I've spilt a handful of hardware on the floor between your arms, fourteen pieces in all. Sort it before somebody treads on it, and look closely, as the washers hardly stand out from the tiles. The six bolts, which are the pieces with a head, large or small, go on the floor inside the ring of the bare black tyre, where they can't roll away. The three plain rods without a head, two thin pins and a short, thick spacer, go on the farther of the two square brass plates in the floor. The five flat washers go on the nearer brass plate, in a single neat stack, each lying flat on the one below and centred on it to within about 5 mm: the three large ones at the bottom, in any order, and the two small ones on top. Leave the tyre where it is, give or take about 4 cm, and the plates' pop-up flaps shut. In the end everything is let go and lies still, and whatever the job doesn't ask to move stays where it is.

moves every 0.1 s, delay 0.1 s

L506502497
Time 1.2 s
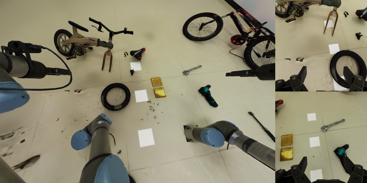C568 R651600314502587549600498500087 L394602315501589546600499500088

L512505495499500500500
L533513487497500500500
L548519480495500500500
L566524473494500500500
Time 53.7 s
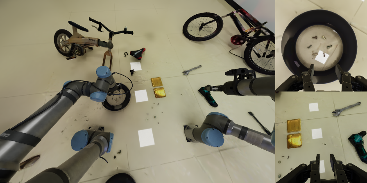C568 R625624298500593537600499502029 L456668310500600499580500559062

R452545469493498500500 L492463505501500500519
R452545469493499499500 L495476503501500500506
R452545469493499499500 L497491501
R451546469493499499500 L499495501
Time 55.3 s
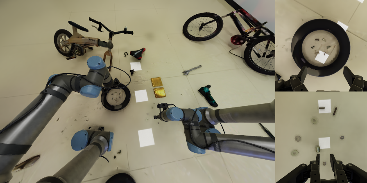C568 R554690256500600502600500509029 L453655311500600500580500559088

R493505496
R496502498
R499500500
R500500500
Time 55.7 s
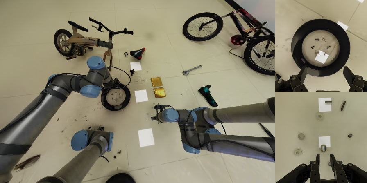C568 R550693254501600501600499509029 L453655311500600500580500559088

R500500500
hold
R499504503499498500500
R499509506499496500500
R498515508500494500500
R498518508500494500500
R499518506500496500500
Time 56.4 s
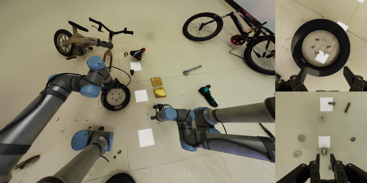C568 R550696256500600500599500515029 L453655311500600500580500559088

R500515503
R501510500
R501507500
R501504500
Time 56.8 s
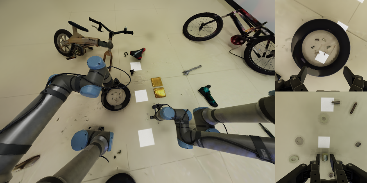C568 R550701257500600500599500517029 L453655311500600500580500559088

R500503500
hold
hold
hold
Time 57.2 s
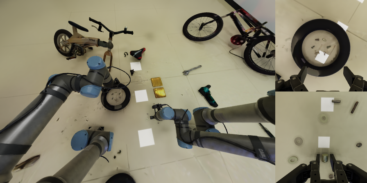C568 R550702257500600500599500517029 L453655311500600500580500559088

hold
hold
R501501500
hold
R500501500
hold
R500501500
hold
R500501500
hold
R500502500
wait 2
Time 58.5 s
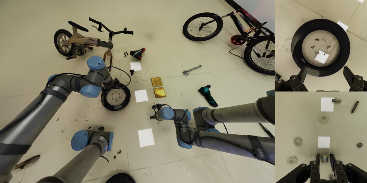C568 R550703257500600500599500517029 L453655311500600500580500559088

hold
R500501500
hold
R501502500
R500500500
R500500500
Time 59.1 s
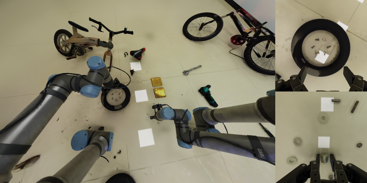C568 R550703257500600500599500517029 L453655311500600500580500559088

R502499500
hold
R500498500
R499498500
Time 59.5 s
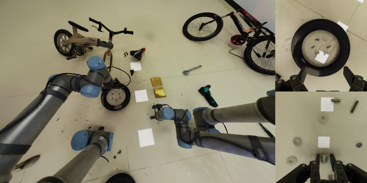C568 R550702257500600500599500517029 L453655311500600500580500559088

R499498500500500500471
R499499501500500500471
R499499501500500500471
R499499500500500500485
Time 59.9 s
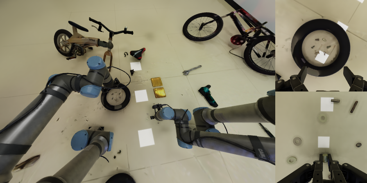C568 R550702257501600500599499517015 L453655311500600500580500559088

R499499500500500500485
R500500500500500500485
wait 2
R500495500
R500490500
